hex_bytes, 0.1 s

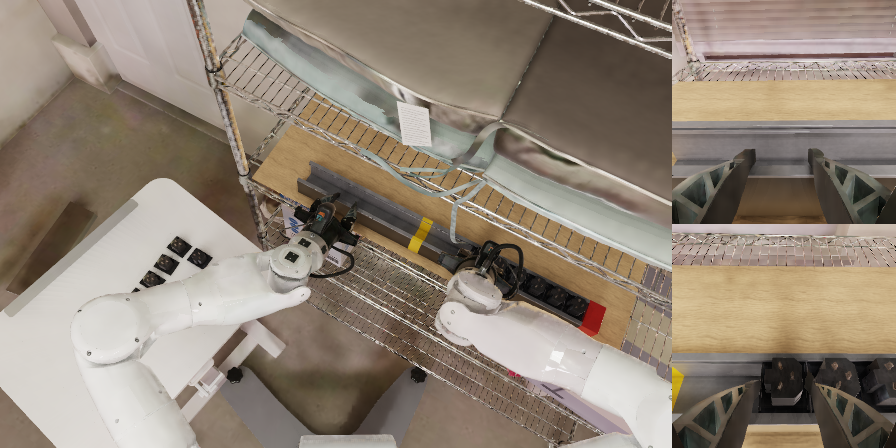R 306 944 361, 35 70 62, 87 1 -50, 39. L 35 969 504, 44 39 81, 88 0 -48, 44. Camera 1206, 1 90 43, 100 -2 0

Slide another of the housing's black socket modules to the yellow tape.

7FF8078578008008008FF8017F98028008008007EA
